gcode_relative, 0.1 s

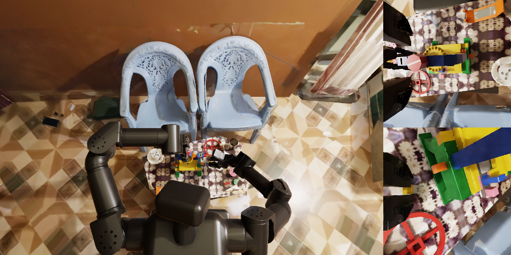R 425 -141 27, 20 54 -82, 94 -34 1, 13. L 397 16 320, 9 -16 -98, 100 0 9, 56. Camera 35 -27 1405, 43 2 -90, 2 -100 -1

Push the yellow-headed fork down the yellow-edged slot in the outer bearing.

T1 G91 G1 X-2.0 Y0.7 Z-0.1 A2.1 B-0.7 C0.1 S0.0
T2 G91 G1 X0.0 Y0.0 Z0.0 A0.0 B0.0 C0.0 S55.8
